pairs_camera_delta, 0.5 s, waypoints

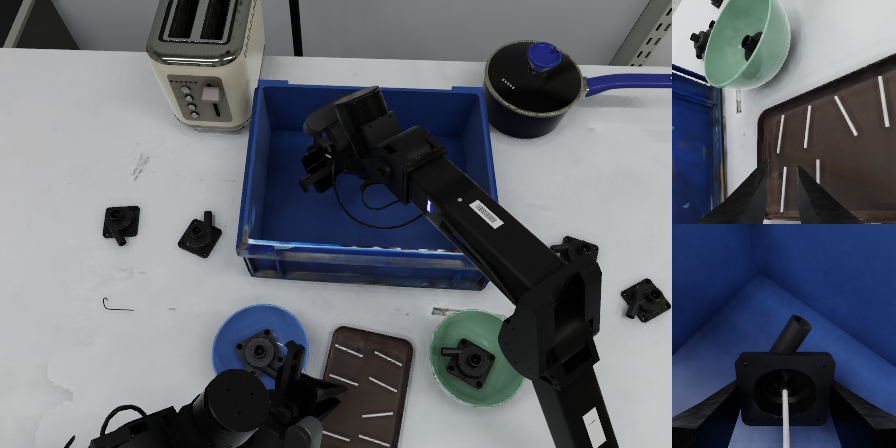R -13 -110 859, -42 -13 90, 79 -53 30, 53. L -4 212 662, 76 -3 65, -20 94 28, 16. Camera 776, 0 -44 -90

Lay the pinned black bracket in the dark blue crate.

R: position x=-3 y=-1 z=+22 rotation rx=-1.0 ry=+4.2 rz=+3.1 grip=-40 | L: position x=+5 y=+7 z=+6 rotation rx=-6.9 ry=-2.3 rz=-2.3 grip=-1
